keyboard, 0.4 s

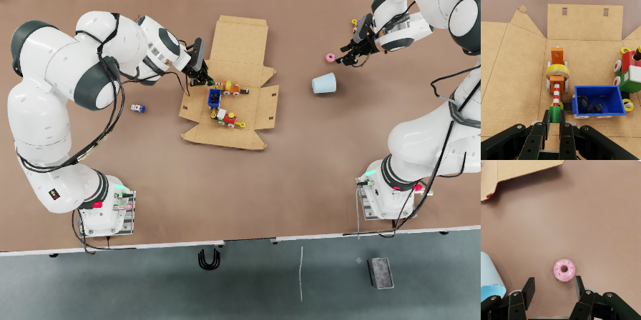R 403 1077 803, -56 79 23, 42 4 91, 59. L -142 1078 684, 56 82 -8, -15 0 -99, 16. Camera 1139, -1 95 31, 100 1 0

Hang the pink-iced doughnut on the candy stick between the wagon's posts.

R> d1 w1 L> x16
